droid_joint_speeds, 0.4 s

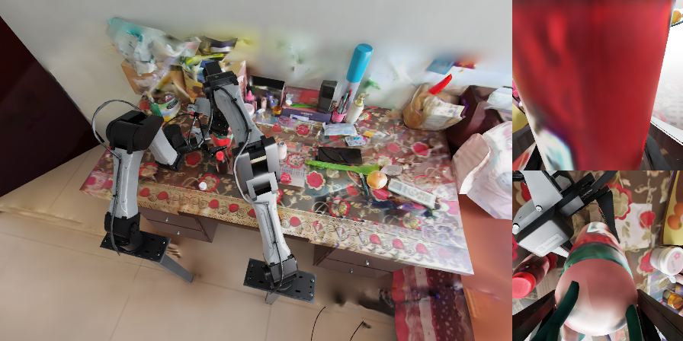R joints 35 130 133 -73 -1 -55, 418 58 175, 27 20 -94, 96 -3 27, 67. L joints -2 136 50 82 55 23, 450 85 60, 55 -84 -4, -80 -50 -33, 73. Camera -123 -194 809, 52 12 -85, 23 -97 0

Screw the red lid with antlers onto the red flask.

[0.00, -0.03, -0.07, 0.04, -0.01, 1.11, 0.38, 0.00, -0.01, 0.00, -0.01, 0.00, 0.00, 0.67]
